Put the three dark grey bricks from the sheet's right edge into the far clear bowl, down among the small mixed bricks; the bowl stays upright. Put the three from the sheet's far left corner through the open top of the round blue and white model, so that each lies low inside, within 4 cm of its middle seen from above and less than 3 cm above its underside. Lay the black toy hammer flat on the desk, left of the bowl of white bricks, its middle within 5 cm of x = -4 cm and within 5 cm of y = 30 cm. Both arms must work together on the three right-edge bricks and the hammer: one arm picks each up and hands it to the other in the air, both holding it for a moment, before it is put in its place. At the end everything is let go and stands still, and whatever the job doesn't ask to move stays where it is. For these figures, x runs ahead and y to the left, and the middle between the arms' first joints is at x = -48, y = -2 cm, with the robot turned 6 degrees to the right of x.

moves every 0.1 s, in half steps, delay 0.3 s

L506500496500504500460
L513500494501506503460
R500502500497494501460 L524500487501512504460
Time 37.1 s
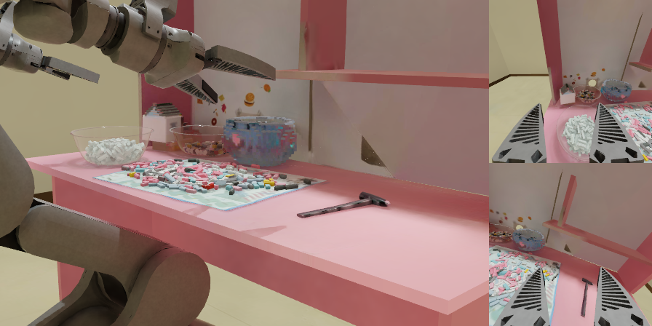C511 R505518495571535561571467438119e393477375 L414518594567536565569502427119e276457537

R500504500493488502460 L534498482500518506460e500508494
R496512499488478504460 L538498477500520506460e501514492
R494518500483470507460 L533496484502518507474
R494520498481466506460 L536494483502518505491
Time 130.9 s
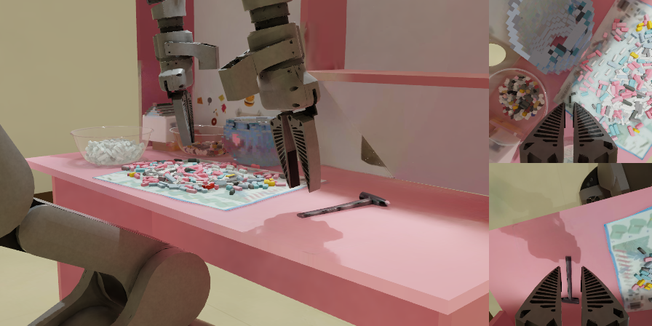C511 R528555481522598502452509587044e494436406 L473555589512599503484505401018e398424589

R503506497499498497500 L513500500
R505502498 L510502501
R505504498499496497500 L504508501
R507504498 L502510501
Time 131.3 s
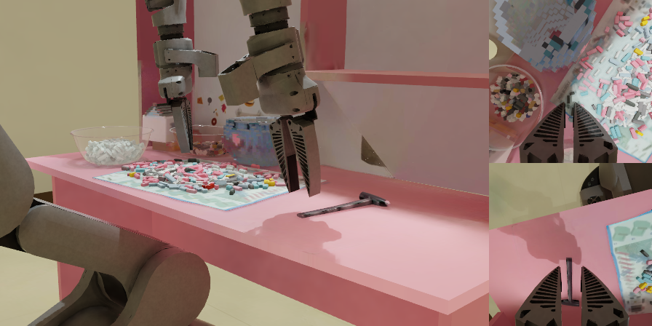C511 R528557480522598502451509587044e493439405 L473559588511599503484505401018e400425588

R503504497 L501508503
R501504496 L501504503e506492494
R501504496 Le504490493
R503502499 L508492501
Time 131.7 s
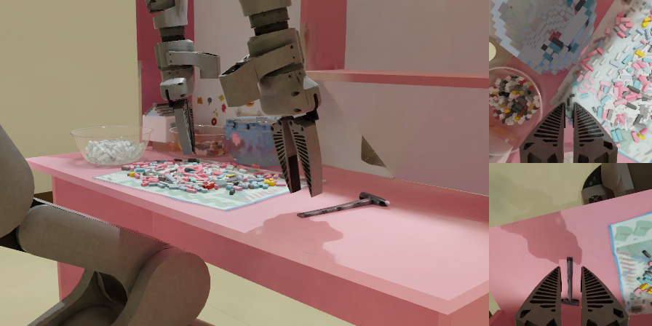C511 R528557480523597502450510586044e493439405 L474560588511599503484505401018e401425588

L504492499
L502496501
L502496501
hold
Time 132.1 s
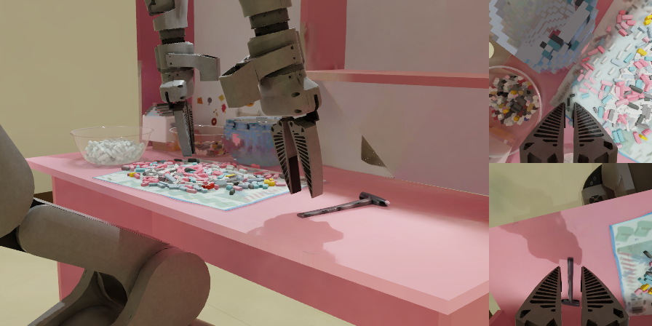C511 R528557480523597502450510586044e493439405 L473561588511599503484505401018e402425587

hold
hold
hold
hold
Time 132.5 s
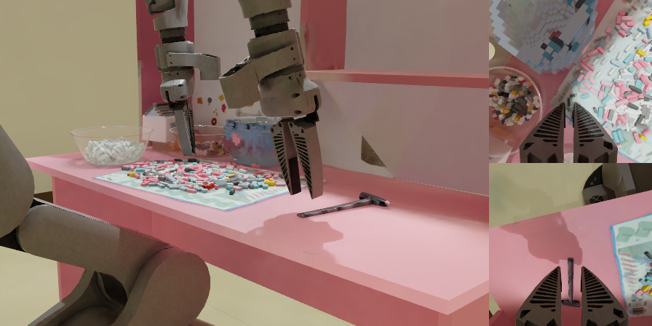C511 R528557480523597502449510586044e493439405 L474560589511599503484505401018e402424587

L502504501500498500500
L501508503
L502512505500498500500
L502514501
L500516500
L498516499
L497516501
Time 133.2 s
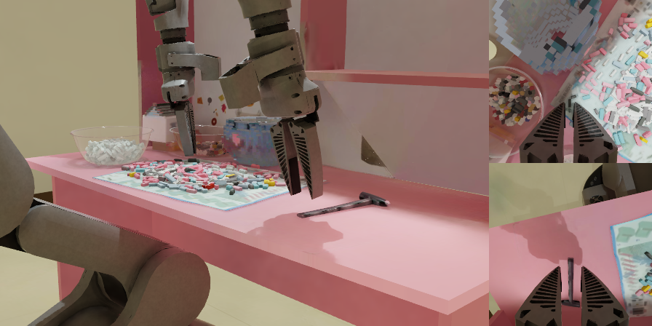C511 R528557480523597502449510586044e493439405 L474561589512599503486505401018e402425587

L499516502
L500514500
L498510499
L498508499
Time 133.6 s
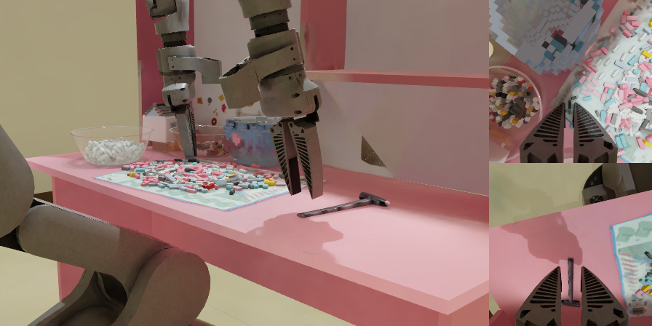C511 R528557480523597502449510586044e493439405 L475563589512599503486505401018e403426587

L497508501
L497510501
L498510499
L498508499e506496494
L500508500e506494494
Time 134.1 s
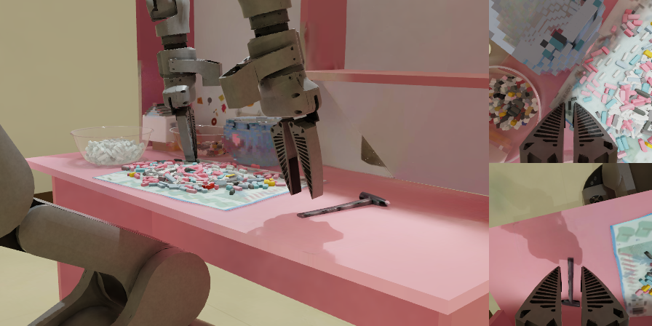C511 R528557480523597502449510586044e493439405 L475564589512599503486505401018e403427586

L500500500
hold
L500498500
L498498499
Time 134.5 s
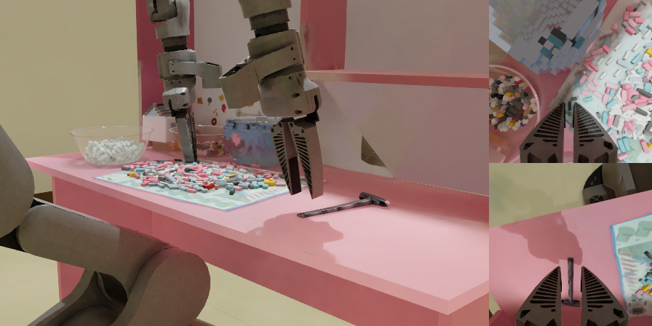C511 R528557480523597502449510586044e493439405 L475565589511599503486505401018e404426586

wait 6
L499498502500500500496
hold
L499500502500500500494
L500500500500500500495
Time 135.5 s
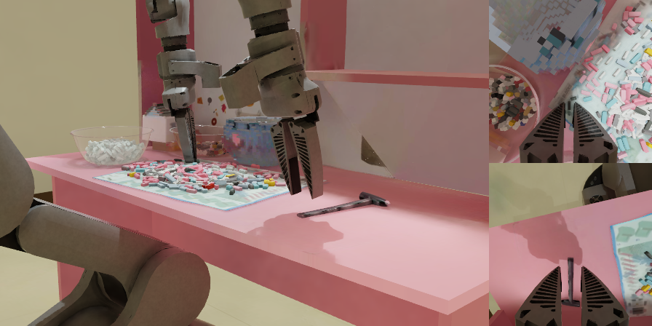C511 R528557480523597502449510586044e493439405 L474565589511599503486505401018e404426585

L500500500500500500495
hold
L500502500
hold
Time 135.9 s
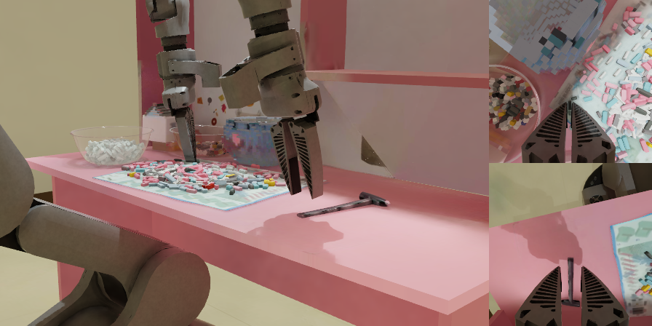C511 R528557480523597502449510586044e493439405 L474565589511599503486505401008e404426586

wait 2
L500500500500500500495
L500500500500500500495
L500494500
L500488500
L500482500
